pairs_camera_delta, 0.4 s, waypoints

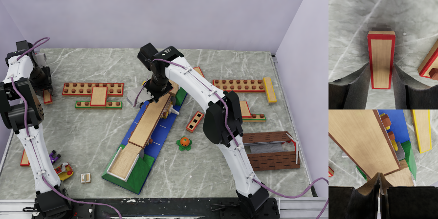R -16 -59 1036, -20 45 87, -67 -71 21, 0. L -494 -69 1146, -8 28 96, 96 -24 15, 31. Camera 974, 3 -52 -85

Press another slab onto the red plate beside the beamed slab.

R: position x=+0 y=+0 z=+0 | L: position x=+35 y=-19 z=-44 rotation rx=-0.6 ry=+1.7 rz=+2.8 grip=-31
